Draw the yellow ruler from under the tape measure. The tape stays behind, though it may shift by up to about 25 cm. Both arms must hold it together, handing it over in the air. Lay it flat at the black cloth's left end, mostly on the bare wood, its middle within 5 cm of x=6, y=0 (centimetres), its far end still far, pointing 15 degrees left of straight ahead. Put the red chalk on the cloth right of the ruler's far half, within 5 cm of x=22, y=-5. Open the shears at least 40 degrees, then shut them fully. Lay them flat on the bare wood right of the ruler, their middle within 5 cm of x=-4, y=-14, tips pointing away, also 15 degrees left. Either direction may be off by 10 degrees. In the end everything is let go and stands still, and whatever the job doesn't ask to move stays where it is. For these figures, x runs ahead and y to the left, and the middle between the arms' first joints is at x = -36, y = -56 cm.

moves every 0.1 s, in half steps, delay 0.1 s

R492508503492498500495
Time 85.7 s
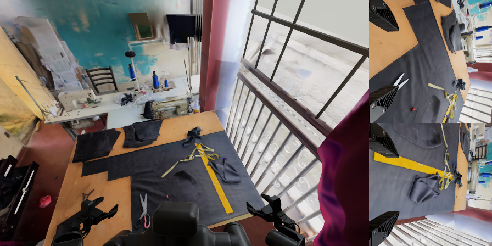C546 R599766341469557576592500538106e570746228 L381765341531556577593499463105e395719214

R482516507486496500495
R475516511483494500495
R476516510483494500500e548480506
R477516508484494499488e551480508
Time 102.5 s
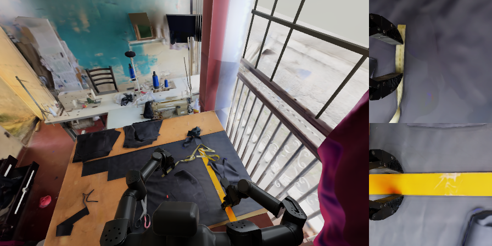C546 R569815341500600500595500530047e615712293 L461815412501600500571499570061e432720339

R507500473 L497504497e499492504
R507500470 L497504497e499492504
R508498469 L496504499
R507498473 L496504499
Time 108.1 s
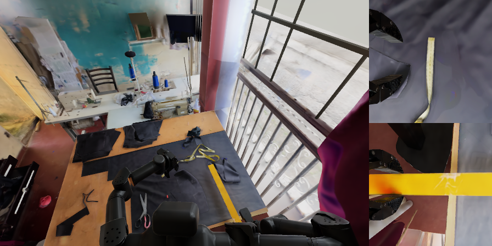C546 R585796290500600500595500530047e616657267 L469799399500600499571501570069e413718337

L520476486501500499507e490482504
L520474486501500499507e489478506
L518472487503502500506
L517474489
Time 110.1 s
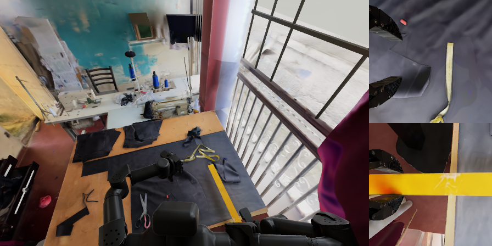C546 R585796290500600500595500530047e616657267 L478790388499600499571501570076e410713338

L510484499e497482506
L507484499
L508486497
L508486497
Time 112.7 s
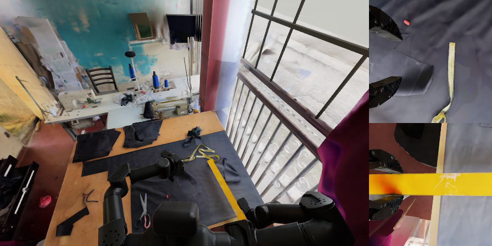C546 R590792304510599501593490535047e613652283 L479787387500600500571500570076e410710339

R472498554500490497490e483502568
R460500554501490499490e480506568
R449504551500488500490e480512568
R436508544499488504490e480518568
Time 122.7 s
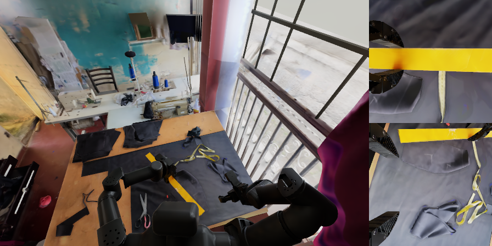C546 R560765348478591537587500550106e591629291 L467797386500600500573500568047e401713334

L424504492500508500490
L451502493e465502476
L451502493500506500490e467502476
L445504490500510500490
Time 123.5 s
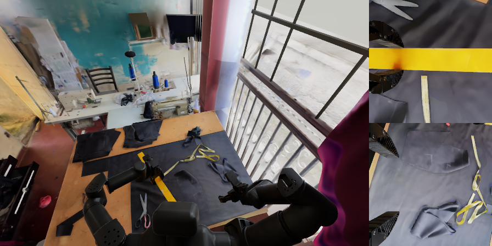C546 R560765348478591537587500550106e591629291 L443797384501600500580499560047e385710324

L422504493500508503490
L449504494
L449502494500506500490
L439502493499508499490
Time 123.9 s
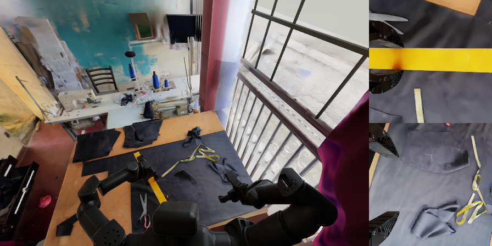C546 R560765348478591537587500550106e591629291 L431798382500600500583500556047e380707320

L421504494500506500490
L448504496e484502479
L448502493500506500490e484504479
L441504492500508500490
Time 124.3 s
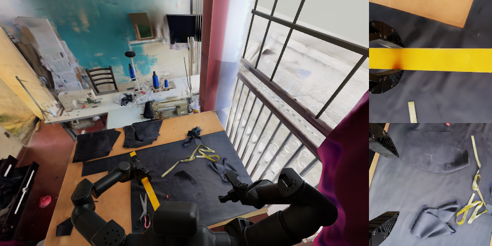C546 R560765348478591537587500550106e591629291 L419797382500600500585499552047e375706316

L424504492499508501490
L449504494
L448502496500504500490
L439502493500508500490
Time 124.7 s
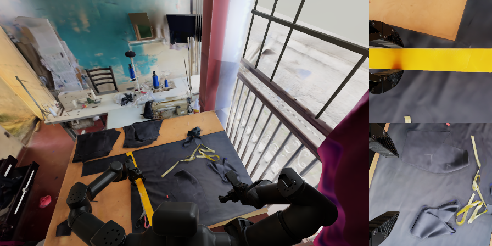C546 R560765348478591537587500550106e591629291 L407798381500600500588500548047e373705312

L421504492499508501490
L449502494
L448502493500504500490
L439502493500508500490
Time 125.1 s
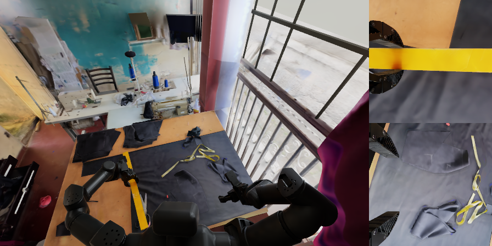C546 R560765348478591537587500550106e591629291 L395798379500600500590500543047e371703311

L421504492499506501490
L446502494e499508496
L448502493500504500490e500508497
L441504492501508499490
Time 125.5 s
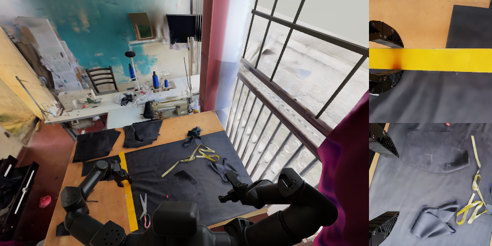C546 R560765348478591537587500550106e591629291 L383798379500600500592500539047e371703310

L425504490500508500490
L449500494
L452498497500504500490
L442500496499508499490
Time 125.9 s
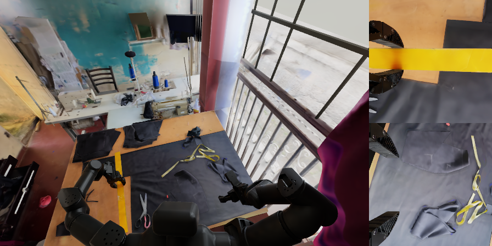C546 R560765348478591537587500550106e591629291 L371799377500600500594500535047e371702311

L426500494499508501490
L453498499
L456512496500504500490
L446526492499508499490
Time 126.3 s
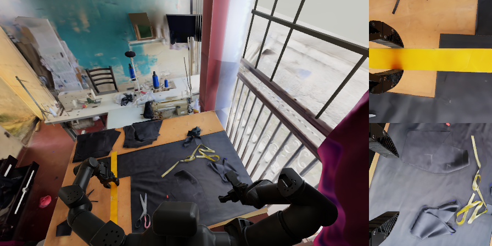C546 R560765348478591537587500550106e591629291 L359799377500600501595500530047e374701315

L436528487497508500490
L459544493
L475564494
L490554490
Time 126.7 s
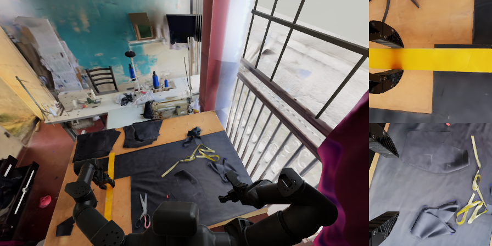C546 R560765348478591537587500550106e591629291 L350806377501600501596498526047e378703320

L493540487
L496532493
L500524492
L497510492
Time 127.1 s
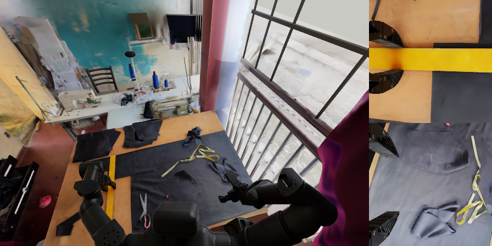C546 R560765348478591537587500550106e591629291 L349813376501600501596499526047e383707323

L499504496499500501516
L500504494499500501516
L501504496500500500515
L501504496499502499507
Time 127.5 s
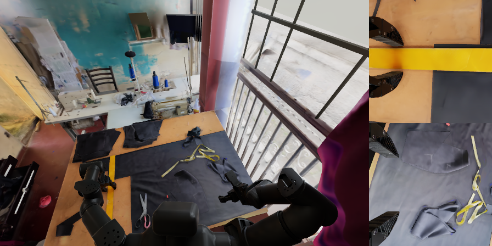C546 R560765348478591537587500550106e591629291 L348814376500600500596500526058e383708323

hold
hold
hold
hold
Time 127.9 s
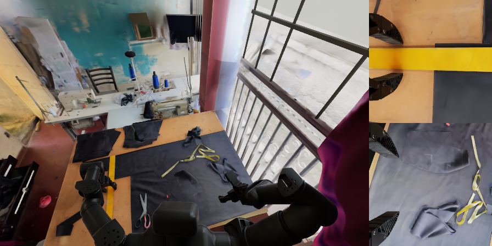C546 R560765348478591537587500550106e591629291 L348815375500600500597500526062e383708324

L501484501
L501472501
L501446501
L503428503
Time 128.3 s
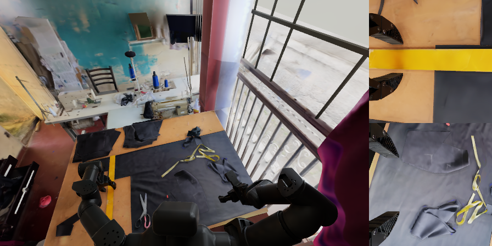C546 R560765348478591537587500550106e591629291 L348811375500600499597500526062e381706322

L501450507
L503482506
hold
hold
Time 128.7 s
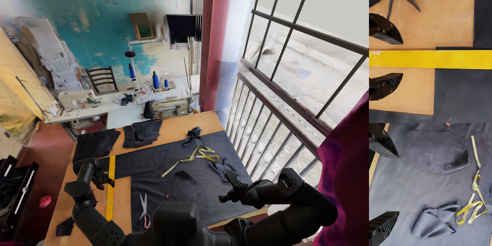C546 R560765348478591537587500550106e591629291 L348803375500600500597500526062e377701319

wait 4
L530500496501500501491
L559500492503500500491
L576502486504502499493
L548504492
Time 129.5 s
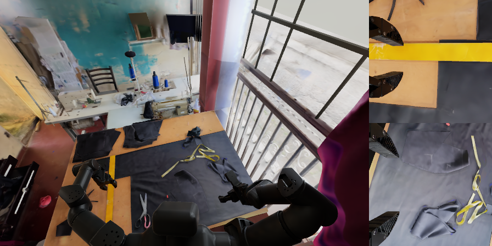C546 R560765348478591537587500550106e591629291 L356802374499600501597500526055e373701314

L548504489501504499500
L559502489
L574502486503504500500
L545504489
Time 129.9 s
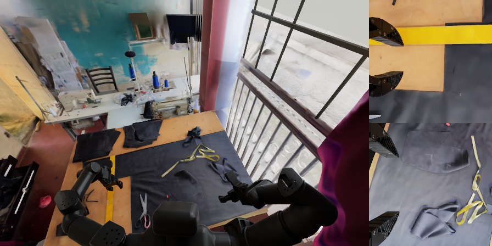C546 R560765348478591537587500550106e591629291 L367802373500600503597500525054e369702307

L547504487
L559502489503502500500
L576504486
L547504487
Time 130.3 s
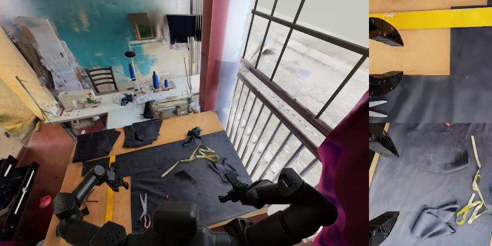C546 R560765348478591537587500550106e591629291 L379802371500600505597499523054e367702303

L547504487501502501491
L557502486503502503491
L578504482503504500492
L548504486e499514490
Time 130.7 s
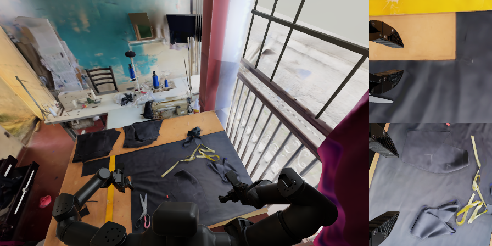C546 R560765348478591537587500550106e591629291 L390802369499600507598500522046e366703300

L547506484e500516492
L561504487503502500500
L581504484
L549502487
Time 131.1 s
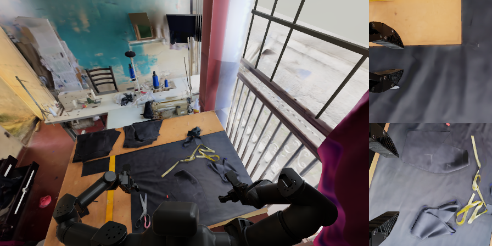C546 R560765348478591537587500550106e591629291 L401803367498600509598500521044e366705299

L549502487500502500500
L559504486501502501500
L581506482503504500500
L549504484
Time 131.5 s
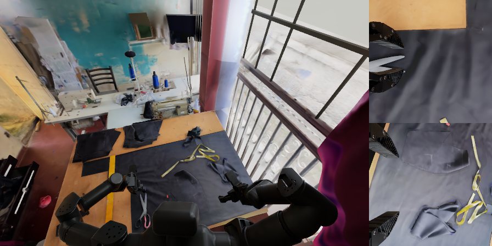C546 R560765348478591537587500550106e591629291 L412802366498599511598500520044e367707300

L549504484501502499494
L558504487503502500494
L578504482501504501495e518538513
L549504487e513530507
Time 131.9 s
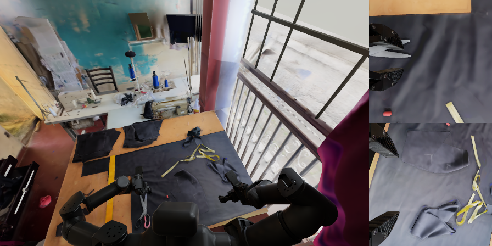C546 R560765348478591537587500550106e591629291 L423802364498599513598500519040e369710302

L552504487501502499500
L558502490
L579502483501504499500
L549504487
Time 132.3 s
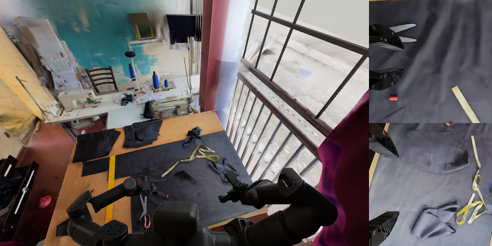C546 R560765348478591537587500550106e591629291 L435802362497599515598500518038e372716305

L548504486501502499494
L558504487503500500494
L574504480503504500495
L548504486
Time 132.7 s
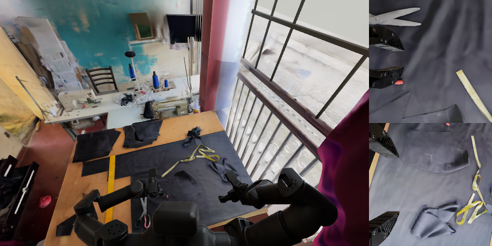C546 R560765348478591537587500550106e591629291 L446802360498599517599499517034e376720308

L538504487
L535504490
L537504489
L530504490501502501500e514498520
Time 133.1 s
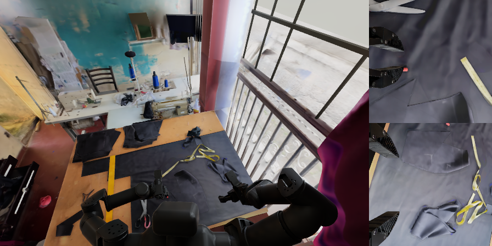C546 R560765348478591537587500550106e591629291 L454803359498598517599499516033e381724311

L523504492e511492520
L520500494
L514500497
L511500497
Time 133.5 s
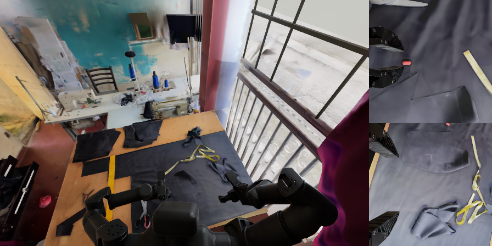C546 R560765348478591537587500550106e591629291 L459803357498598518599500515033e383724314

L511502497
L511502497e504488516
L510502496e503484517
L507500499
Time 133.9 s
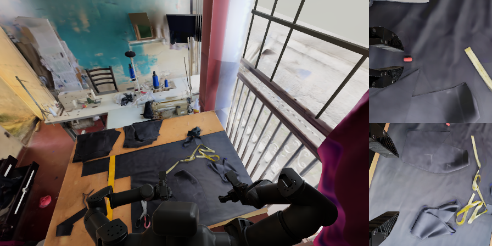C546 R560765348478591537587500550106e591629291 L461803357497598518599500515033e385724316

L506500497
hold
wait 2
L496524513500498500500
L492546528500494500500
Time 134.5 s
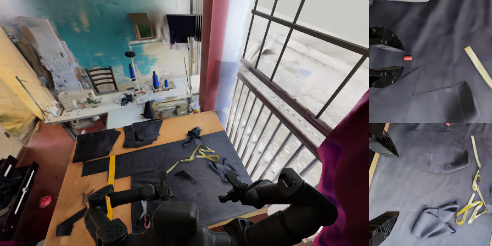C546 R560765348478591537587500550106e591629291 L462803358498598518599500515033e385723317

L490538521
L494532506
L500536500
L497528497
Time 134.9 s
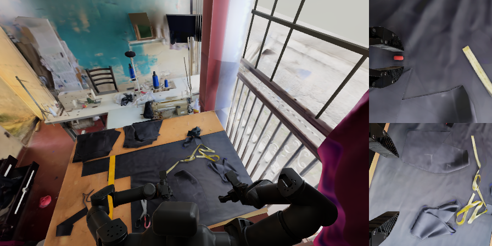C546 R560765348478591537587500550106e591629291 L461810361497598519598499518033e387724318

L499512496e501496504
L499504499500500500468e500492506
L500500500500500500468
L500500500500500500477
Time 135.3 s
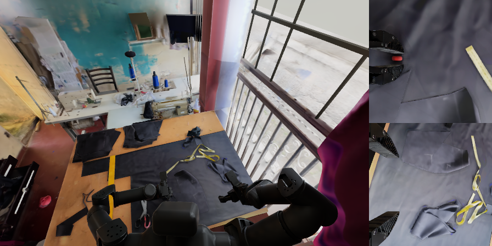C546 R560765348478591537587500550106e591629291 L461813361497598518598500518016e387724318

L500500500500500500492
L500500500500500500492
L500500500500500500492
L500466500
L500430500
L501444507
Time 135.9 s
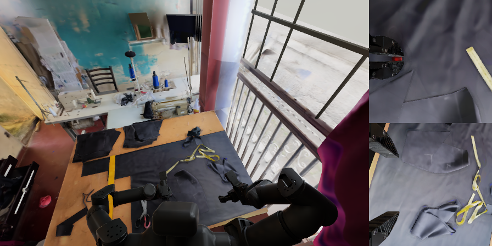C546 R560765348478591537587500550106e591629291 L461809360496598517598500518009e387723318

L501478507
hold
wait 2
L473500513
L446498528503500500492
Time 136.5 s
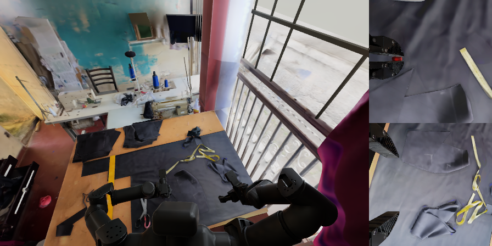C546 R560765348478591537587500550106e591629291 L460804361497598518599500517009e385721318

L431498541506498503492
L456498530
L458498528
L446496534504500499492
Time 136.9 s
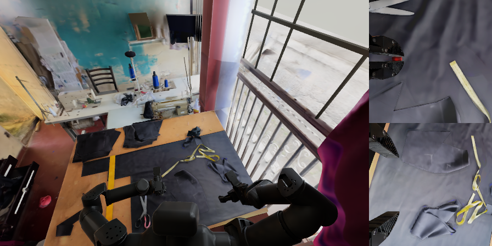C546 R560765348478591537587500550106e591629291 L450804367496598520599500517009e380717316

L429496542506496500492
L455498528
L455498528504498501492
L445496533
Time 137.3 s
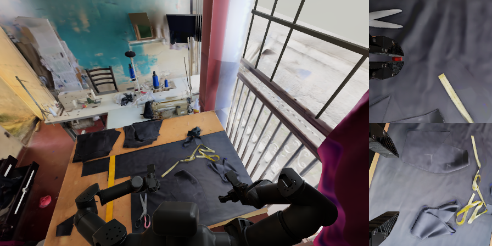C546 R560765348478591537587500550106e591629291 L440804372496597522598500518009e376713313

L429496540504498501492
L455496528
L455498528504500501492
L446498534
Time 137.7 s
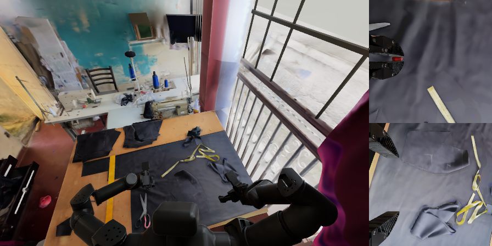C546 R560765348478591537587500550106e591629291 L429803378496597524598499518009e374710311

L428496541504498501492
L453496530
L453496527504498501492e496502493
L446498531e496502493
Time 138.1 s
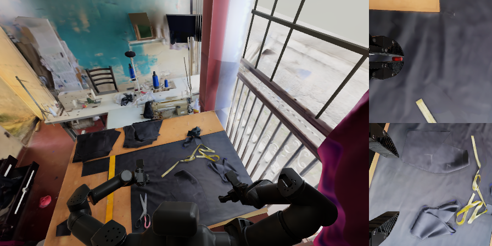C546 R560765348478591537587500550106e591629291 L419803384496596526598500518009e372708310

L431500535504496501492
L455500525
L455498525
L446496534503500500492
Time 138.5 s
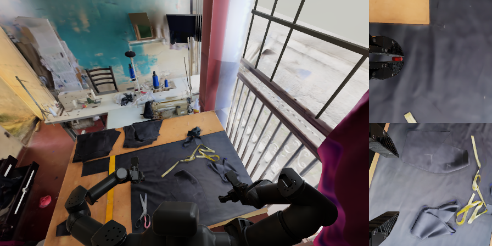C546 R560765348478591537587500550106e591629291 L409803390495596528598500519009e372708309

L431496541
L453496527504498501492
L453496527
L446498531503500500492
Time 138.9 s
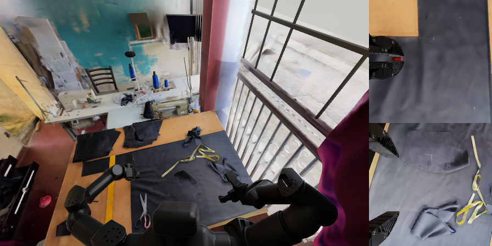C546 R560765348478591537587500550106e591629291 L398802396494595530598500519009e372706310

L431498538504498501492
L455498525e506508506
L456500524501498501492e508508508
L449502531503498500492
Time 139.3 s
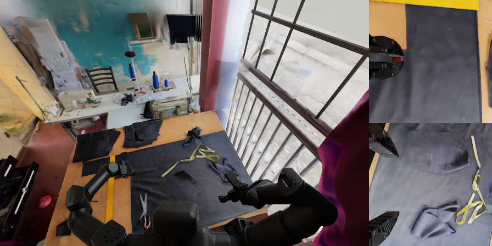C546 R560765348478591537587500550106e591629291 L387801402494594532598500520009e373706312

L434500535504498501492
L455498523
L455500523
L446504531503500500492
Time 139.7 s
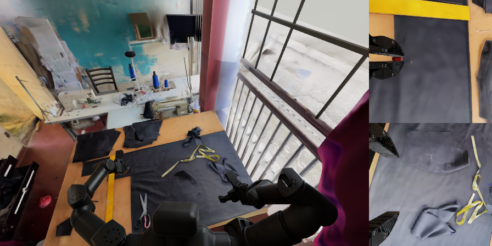C546 R560765348478591537587500550106e591629291 L377801407494594534598499520009e375706315

L432502537506498503492
L453504521
L469528514
L472554517
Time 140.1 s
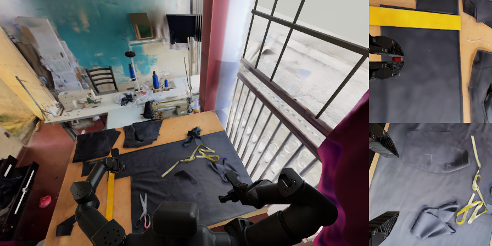C546 R560765348478591537587500550106e591629291 L367802413493593537598500520009e380706320

L477546508
L486534497
L494530497
L499524496
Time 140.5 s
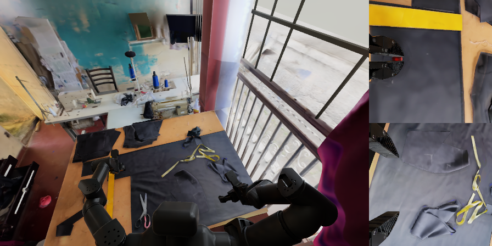C546 R560765348478591537587500550106e591629291 L364810415493593537598500520009e385709325

L499512496
L497504497500500500520
L500504497500500500520
L500504497500500500517
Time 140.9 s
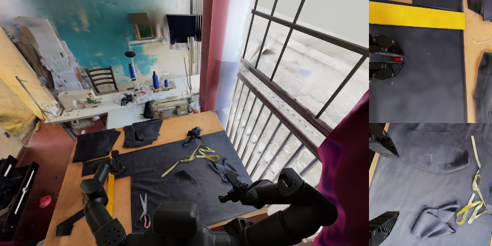C546 R560765348478591537587500550106e591629291 L364812415493593537598500520016e387711325

L500502500500500500507
hold
hold
hold
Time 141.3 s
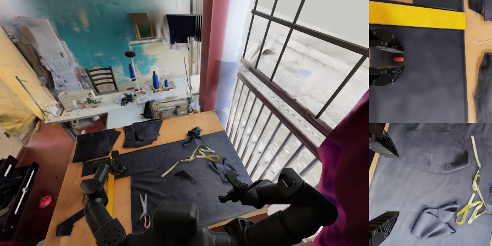C546 R560765348478591537587500550106e591629291 L364812415493593537598500521028e386710325

hold
L500486500
L500472500
L500444503
L501424504
L501446507e480488486
